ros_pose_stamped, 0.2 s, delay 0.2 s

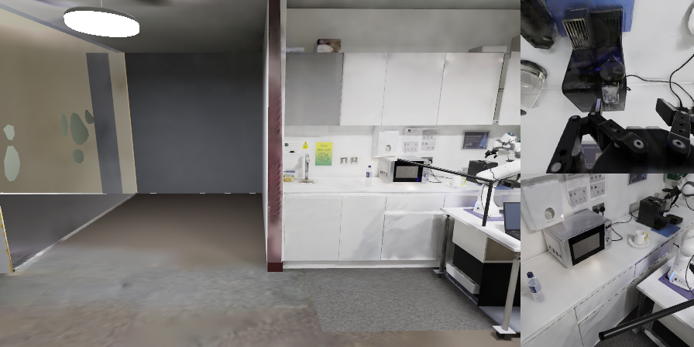R -293 -410 308, -2 -64 -77, 100 -2 -1, 84. Camera 2028 2629 789, 2 -98 -21, -100 -2 0
pose: {position: {x: -0.2934, y: -0.4100, z: 0.3080}, orientation: {x: 0.671, y: 0.659, z: -0.244, w: 0.236}}
gripper: {position: 0.0843}

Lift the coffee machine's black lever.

pose: {position: {x: -0.3227, y: -0.4494, z: 0.2681}, orientation: {x: 0.622, y: 0.649, z: -0.307, w: 0.313}}
gripper: {position: 0.0656}
